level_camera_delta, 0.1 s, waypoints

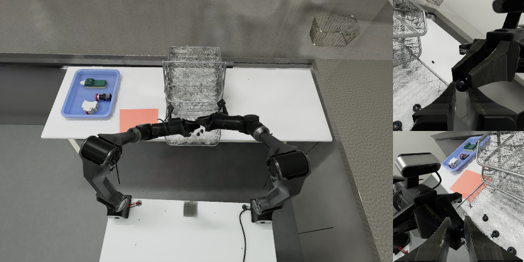R 16 780 478, -89 35 29, 45 52 73, 16. L 4 799 467, 94 20 27, 33 -56 -76, 14. Camera 978, 0 88 48, 100 0 0

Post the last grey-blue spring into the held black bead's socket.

R500500500500500499501 L500500500502499500486
